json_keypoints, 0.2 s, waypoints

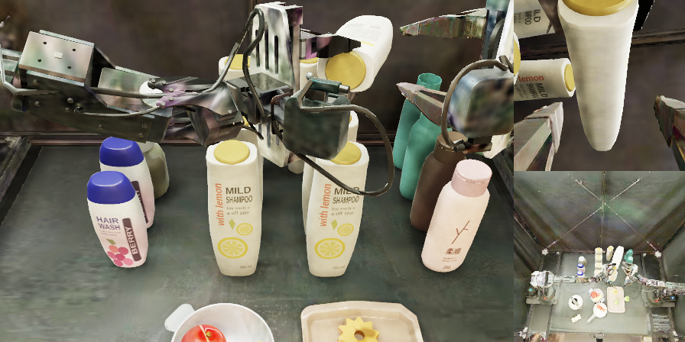R 164 -162 320, 67 71 -21, 25 6 97, 52. L 159 -101 316, 53 -84 -11, 23 2 97, 37. Camera -303 -12 577, 75 2 -66, 1 -100 -1
{"right": {"points": [83.9, -247.9, 345.0, 155.2, -164.4, 284.8, 173.1, -160.4, 354.4]}, "left": {"points": [95.2, 0.1, 329.0, 165.2, -100.5, 343.4, 152.2, -101.3, 288.1]}}

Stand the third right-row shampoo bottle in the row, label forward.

{"right": {"points": [83.9, -247.8, 345.5, 155.3, -164.3, 285.2, 173.0, -160.3, 354.9]}, "left": {"points": [95.3, 0.3, 330.5, 161.2, -100.4, 327.5, 156.8, -100.8, 308.0]}}
